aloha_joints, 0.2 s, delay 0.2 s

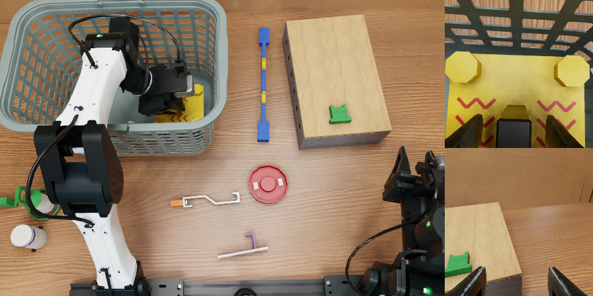R joints -12 12 14 -11 -1 0, 239 -300 225, 96 -20 -17, -20 -98 -1, 44. L joints 0 123 102 -69 30 90, 415 161 117, 0 -51 -86, -100 -1 0, 44. Camera 21 35 895, 34 3 -94, -2 -100 -4
[-0.005, 2.139, 1.783, -1.198, 0.532, 1.572, 0.47, -0.207, 0.204, 0.239, -0.199, -0.012, 0.004, 0.47]

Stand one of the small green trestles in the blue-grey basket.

[0.052, 2.120, 1.922, -1.350, 0.534, 1.610, 0.47, -0.207, 0.204, 0.239, -0.199, -0.012, 0.004, 0.48]
